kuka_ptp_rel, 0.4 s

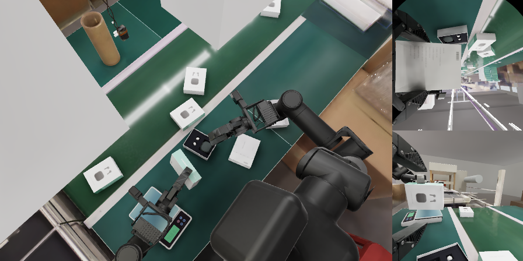R joints 17 -36 -20 -104 -118 74 3, 332 -164 191, 37 92 -15, 2 -17 -98, 108. L joints -11 47 -41 -115 119 36 1, 306 -51 173, 18 -97 -18, -5 -19 98, 98. Camera 166 59 1075, 24 -25 -94, -72 -69 0

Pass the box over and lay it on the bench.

R: PTP_REL {A1 0.89, A2 1.86, A3 5.22, A4 1.63, A5 7.71, A6 -2.06, A7 13.26}
L: PTP_REL {A1 9.41, A2 -6.19, A3 -0.44, A4 -0.51, A5 -7.09, A6 -10.28, A7 -7.21}
L: GRIP(94.6)
